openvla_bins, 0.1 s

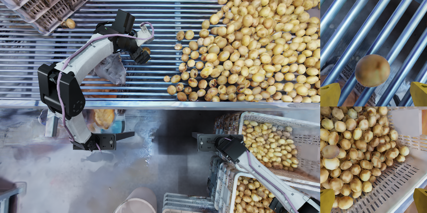R 652 545 807, 51 37 78, 68 39 -62, 85. L -85 -267 743, 41 -11 90, 56 81 -15, 75. Camera 1265, -6 -12 -99

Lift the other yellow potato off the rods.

131 115 110 127 131 122 231 130 128 133 129 129 128 202
